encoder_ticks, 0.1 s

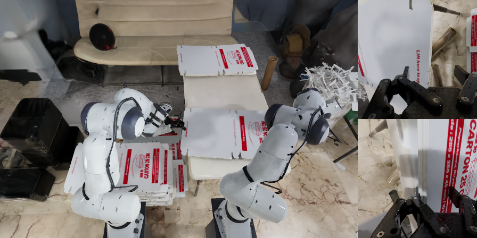R joints -31 45 -22 -90 40 102 -64, 464 -652 50, 7 55 -83, 12 82 56, 59. L joints -11 28 -11 -124 -65 143 42, 488 -26 34, -8 -62 -78, 10 77 -63, 88. Camera -181 16 1152, 56 -3 -82, -4 -100 1
1693,2564,1795,1028,2508,3212,1316,59,1923,2370,1922,635,1312,3674,2522,88

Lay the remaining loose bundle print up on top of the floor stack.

1708,2544,1794,1002,2509,3220,1321,20,1923,2370,1922,635,1312,3674,2522,87
